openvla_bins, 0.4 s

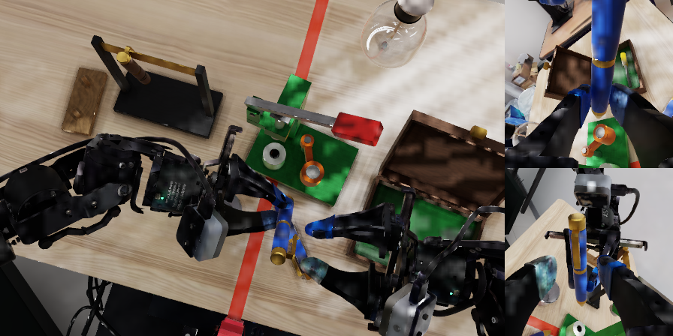R 57 81 554, -97 -18 15, 10 -90 -43, 34. L 35 50 616, 95 24 20, -31 85 43, 16. Camera 818, 0 -22 -98

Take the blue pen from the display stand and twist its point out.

118 126 129 129 125 135 95 128 128 128 128 128 128 0
